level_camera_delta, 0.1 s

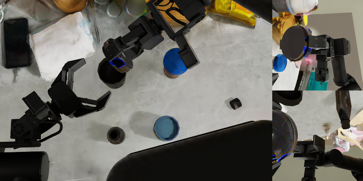R -51 672 197, -77 39 -50, -34 -92 -19, 88. L -89 683 159, 78 4 63, 63 0 -78, 95. Camera 899, 0 98 17, 100 0 0

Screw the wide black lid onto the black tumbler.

R497507502510500484459 L496528493496492502499
